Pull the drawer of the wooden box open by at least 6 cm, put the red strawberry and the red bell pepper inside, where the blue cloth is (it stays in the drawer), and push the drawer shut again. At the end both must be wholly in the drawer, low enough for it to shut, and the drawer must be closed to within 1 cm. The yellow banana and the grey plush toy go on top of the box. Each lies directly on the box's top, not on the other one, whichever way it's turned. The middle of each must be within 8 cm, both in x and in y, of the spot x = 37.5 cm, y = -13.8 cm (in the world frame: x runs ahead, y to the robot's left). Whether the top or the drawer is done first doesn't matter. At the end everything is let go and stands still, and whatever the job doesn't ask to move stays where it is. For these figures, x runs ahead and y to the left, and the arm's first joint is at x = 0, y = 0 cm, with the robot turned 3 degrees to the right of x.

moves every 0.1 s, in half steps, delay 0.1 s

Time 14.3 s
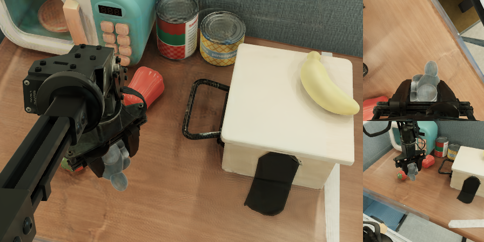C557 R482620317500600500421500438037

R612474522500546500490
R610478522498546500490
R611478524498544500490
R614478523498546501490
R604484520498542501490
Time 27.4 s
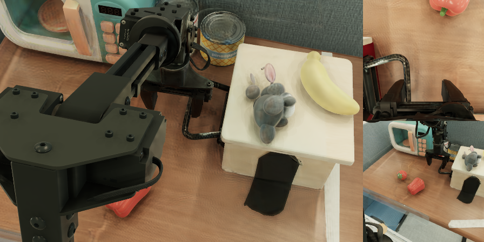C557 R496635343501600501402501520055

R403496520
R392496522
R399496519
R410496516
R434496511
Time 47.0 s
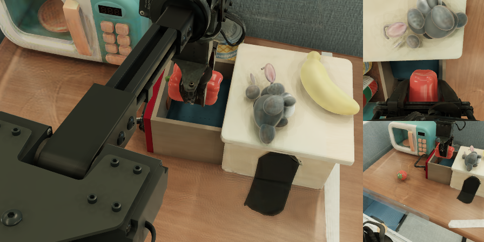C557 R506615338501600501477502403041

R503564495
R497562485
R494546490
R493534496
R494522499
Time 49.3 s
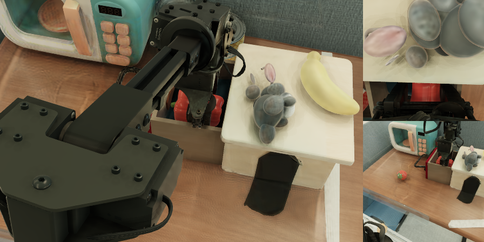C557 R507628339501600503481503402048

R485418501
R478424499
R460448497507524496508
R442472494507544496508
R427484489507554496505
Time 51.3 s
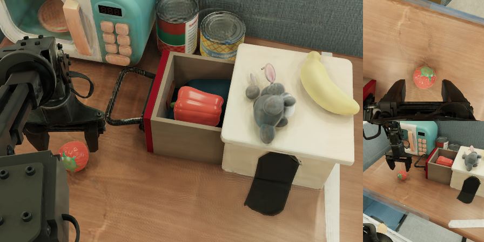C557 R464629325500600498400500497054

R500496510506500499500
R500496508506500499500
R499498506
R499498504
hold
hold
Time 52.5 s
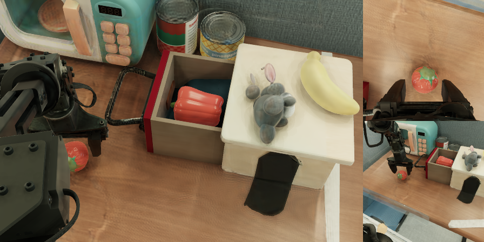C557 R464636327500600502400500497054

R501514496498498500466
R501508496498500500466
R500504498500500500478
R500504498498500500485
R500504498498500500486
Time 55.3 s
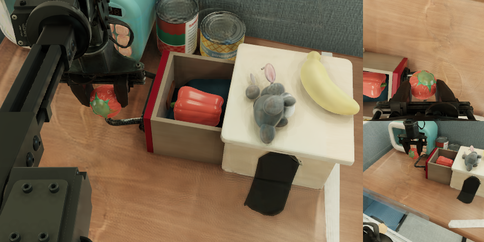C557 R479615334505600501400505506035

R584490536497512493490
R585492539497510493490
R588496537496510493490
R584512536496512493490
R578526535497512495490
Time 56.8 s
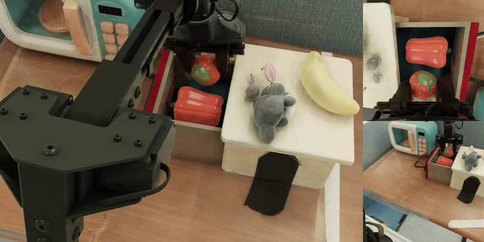C557 R507620348515599502403514520035

R499538496493500503490
R501538496493498503490
R501540496495500503490
R499538496
R500518498498500501490
R498498501500500500490
R498506501
R500514498
R500514498
R500514498
R500514498
R500514498
R500512500
R498510500
R500508498
R500506500
R500506500
R500506500
hold
R500504500
hold
R497498497487500503490
R493492494476498507490
R493494494474498506490
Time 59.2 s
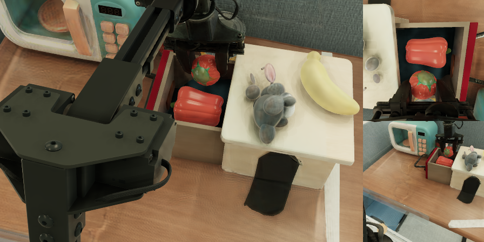C557 R507620348514599496403515520035

R493492496478498505490
R491488504493498503490
R492502506
R495510505
R496508507
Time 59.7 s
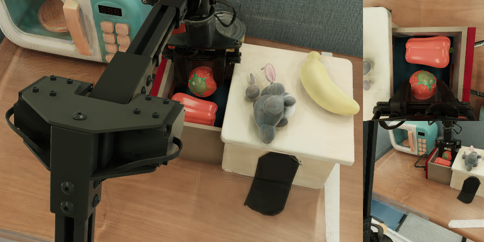C557 R506625347511598482403514518035

R497500503
R497490503
R498484501
R498484501
R496484501
R496484501
R498486501
R498490501
R498494501
R500496500
R500496500
hold
R500498500500500500514
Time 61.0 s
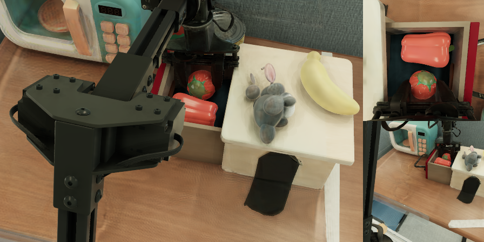C557 R506627348511598482402514517035

R500498500500500500509
R500498500500500500506
hold
hold
hold
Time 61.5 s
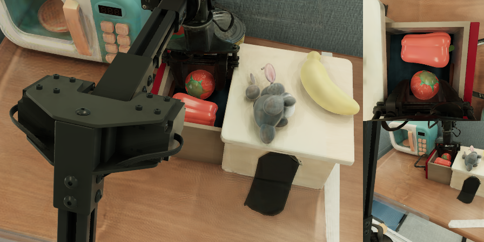C557 R506627348511598482402514517044

R495470503
R493442503
R486430507
R478430507
R446460504507500504460
R417484503513500507460
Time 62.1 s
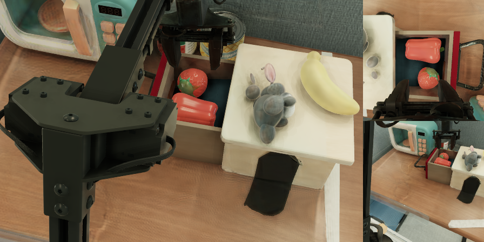C557 R502615348510598481402513517038

R393510499517500508469
R382528497517498508488
R390544495515498508500
R400556495515498508500
R433570495511500507500
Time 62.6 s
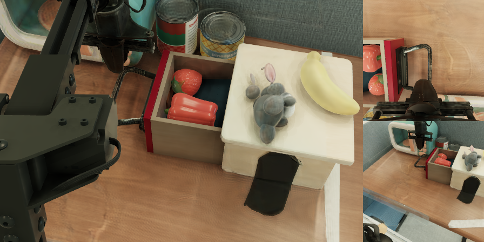C557 R477621348503600495402504519000

R462576495507500506500
R486566497
R498554500
R500536498
R500518498
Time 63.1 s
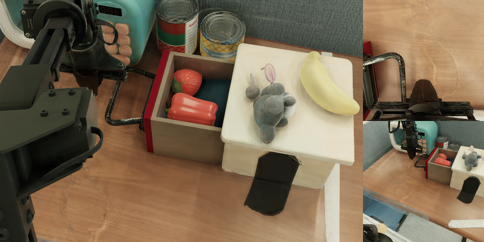C557 R469633348500600502402500518000

R502508499
R502508499
R502506500
R502508500
R502506499
R500504500
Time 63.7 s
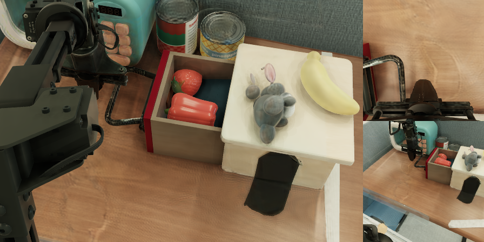C557 R469634348500600501402500518000

hold
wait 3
R528494496
R553488492
R573486488
R583486487
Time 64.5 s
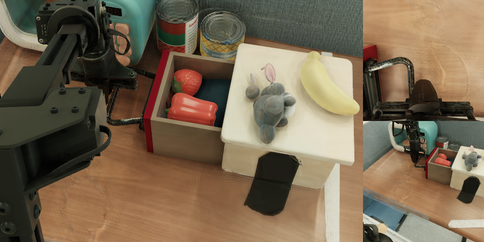C557 R473635347499600499402500518000

R590486486
R594488485
R584490485
R575490487
R558492489
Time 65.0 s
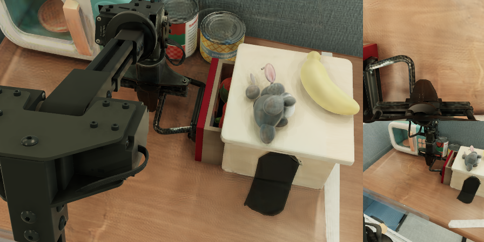C557 R490635344499600499402499518000

R545494490
R537498490
R533502491
R526500494
R519498496
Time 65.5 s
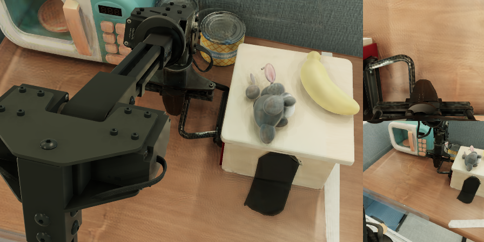C557 R497635343499600499402499519000

R513496497
R511496496
R511496496
R511496496
R509498498
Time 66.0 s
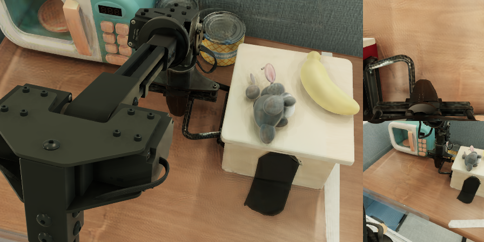C557 R498635343499600500402499519000

R507498497
R507498497
R505500497
R504498499
R504498499
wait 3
R479490503
R453480505
R435450507500500498540
R418424509500496500540
R422420508502492500540
R437426506504492501527
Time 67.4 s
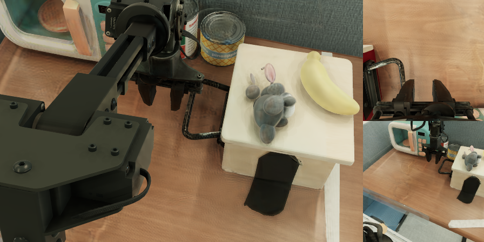C557 R492626341500600497402500521035

R454444502504496501514
R465458502504496501505
R470478503
R474488506
R476492505
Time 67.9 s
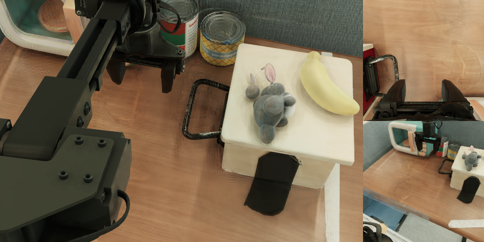C557 R487617341500600499402500521055

R476492505
R476494505
R476494505
R483496504
R491496504
R496498501
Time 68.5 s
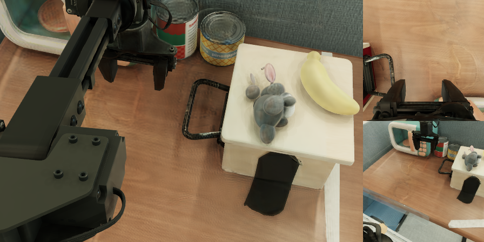C557 R485616341500600499402500519055

hold
hold
hold
hold
hold
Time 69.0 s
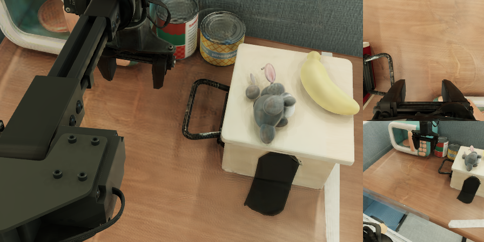C557 R485616341500600499402500519055

hold
hold
hold
hold
hold
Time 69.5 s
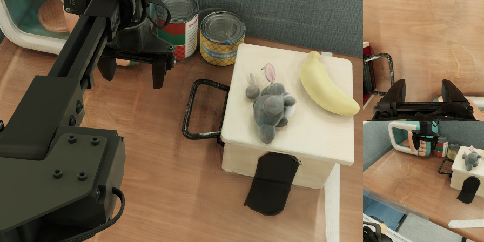C557 R485616341500600499402500519055

hold
hold
hold
hold
hold
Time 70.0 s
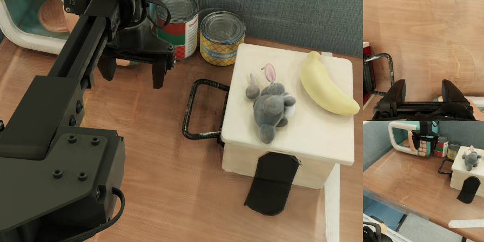C557 R485616341500600499402500519055

done
